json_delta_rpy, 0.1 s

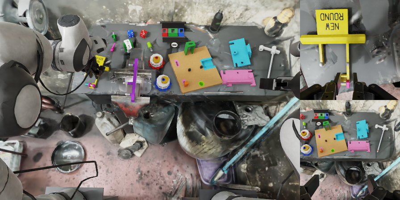R 352 -357 402, 50 -2 -87, 1 -100 2, 88. L 560 261 60, 0 1 -100, -24 -97 -1, 26. Camera 72 -2 922, 39 0 -92, 2 -100 1

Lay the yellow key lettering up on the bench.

{"left": {"position": {"x": 0.2, "y": 0.1, "z": -1.5}, "grip": 0.29}}
